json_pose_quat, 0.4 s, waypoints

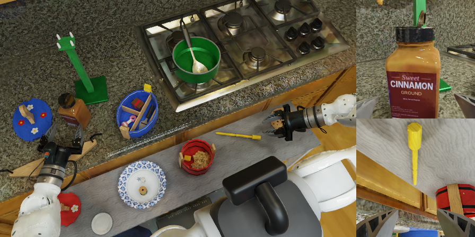R 271 -316 12, 41 65 -64, -84 54 0, 39. L 563 369 94, 88 -48 -8, -48 -88 0, 83. Camera 1 194 977, 42 -20 -89, -43 -90 0
{"right": {"position": [0.271, -0.316, 0.012], "rotation": [0.372, -0.434, 0.795, 0.204], "gripper": 0.039}, "left": {"position": [0.563, 0.369, 0.094], "rotation": [0.166, 0.714, -0.182, 0.656], "gripper": 0.083}}

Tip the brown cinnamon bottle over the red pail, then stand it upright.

{"right": {"position": [0.272, -0.315, 0.013], "rotation": [0.371, -0.429, 0.798, 0.204], "gripper": 0.040}, "left": {"position": [0.570, 0.367, 0.095], "rotation": [0.166, 0.712, -0.183, 0.657], "gripper": 0.084}}
